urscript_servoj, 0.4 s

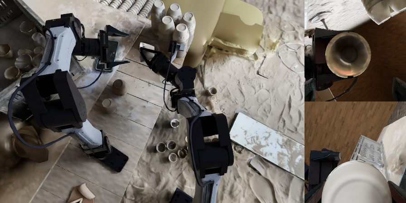R joints 40 130 76 67 -44 76, 370 245 187, 11 98 16, 40 11 -91, 66. L joints 43 98 80 -74 71 -59, 330 299 216, 63 -71 -32, 76 48 44, 88. Camera 48 13 785, 28 17 -94, 53 -85 0
servoj([0.6900, 2.2754, 1.3348, 1.1655, -0.7594, 1.3316]) # right
rq_move(83) # right
servoj([0.7487, 1.7126, 1.3924, -1.2992, 1.2428, -1.0348]) # left
rq_move(27) # left

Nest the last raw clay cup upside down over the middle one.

servoj([0.7778, 1.9943, 1.2503, 0.4755, -0.8115, 0.6030]) # right
rq_move(93) # right
servoj([1.1310, 1.5398, 1.3636, -1.5608, 0.9806, -0.6362]) # left
rq_move(25) # left
